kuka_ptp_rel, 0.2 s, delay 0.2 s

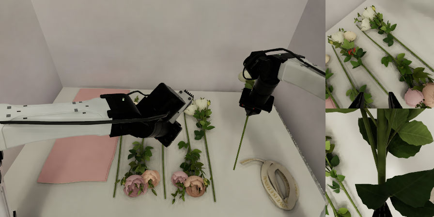R joints 15 112 102 -66 5 38, 422 -300 165, 25 -3 -97, -39 -92 -7, 4. L joints -63 106 92 -35 -25 -8, 292 -8 222, 64 -35 -68, -64 -74 -22, 31. Camera -156 16 691, 75 0 -66, 1 -100 1

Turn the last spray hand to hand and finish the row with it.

R: PTP_REL {A1 4.32, A2 0.62, A3 1.47, A4 -1.71, A5 0.83, A6 9.34}
R: GRIP(0.0)
L: PTP_REL {A1 -2.74, A2 3.04, A3 3.04, A4 0.02, A5 -4.50, A6 2.49}
L: GRIP(32.3)
